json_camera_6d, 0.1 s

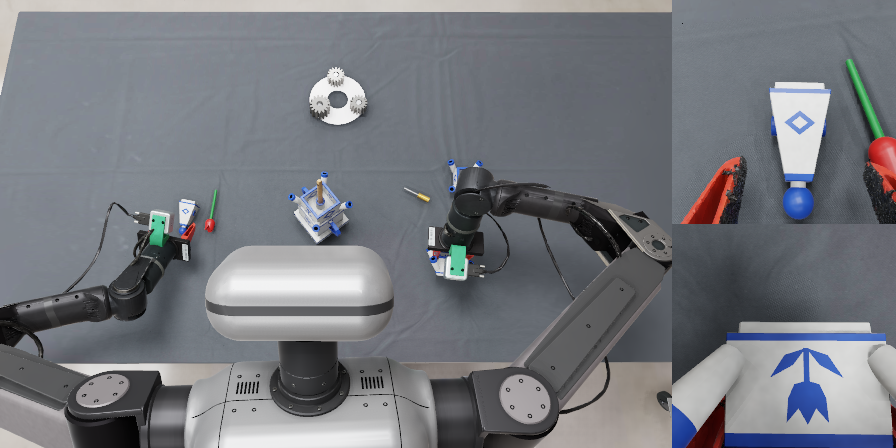R 237 69 1098, -2 56 83, -99 -11 5, 52. L -343 5 1146, 16 -56 81, 98 19 -6, 54. Camera 1142, 1 -31 -95
{"right": {"position": [0.237, 0.069, 1.098], "rotation": [-0.124, 0.820, -0.558, -0.992, -0.113, 0.054], "gripper": 0.052}, "left": {"position": [-0.343, 0.005, 1.146], "rotation": [0.120, -0.805, -0.581, 0.979, 0.193, -0.064], "gripper": 0.054}}

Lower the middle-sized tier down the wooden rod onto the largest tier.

{"right": {"position": [0.218, 0.055, 1.080], "rotation": [-0.267, 0.802, -0.534, -0.962, -0.252, 0.102], "gripper": 0.011}, "left": {"position": [-0.343, 0.005, 1.146], "rotation": [0.122, -0.803, -0.583, 0.979, 0.194, -0.063], "gripper": 0.053}}
